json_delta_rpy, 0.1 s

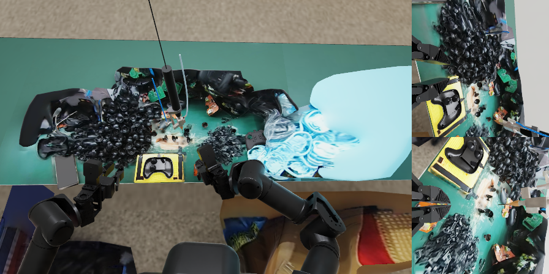R 510 11 46, 60 37 -71, 52 -85 0, 1. L 454 315 117, 79 -14 -59, -18 -98 0, 27. Camera 36 -5 1150, 47 0 -88, 1 -100 1

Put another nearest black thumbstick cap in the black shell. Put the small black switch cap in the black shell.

{"right": {"position": {"x": -1.4, "y": 17.7, "z": 0.5}, "rotation": {"roll": 0.1, "pitch": 0.0, "yaw": -0.3}, "grip": 0.00}, "left": {"grip": 0.29}}
